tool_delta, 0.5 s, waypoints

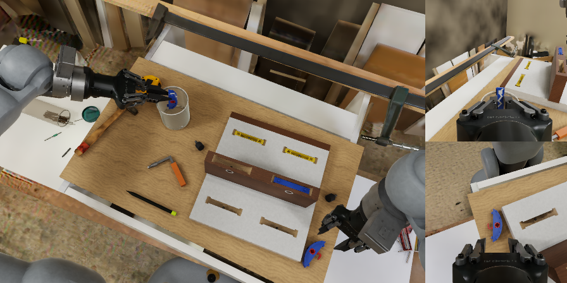R 254 720 53, -18 97 -18, -73 -1 69, 42. L -107 656 379, 90 42 7, 8 0 -100, 12. Camera 1161, 0 93 37, 100 0 0

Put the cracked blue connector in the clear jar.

R500500500500500500501 L488500506501500500513
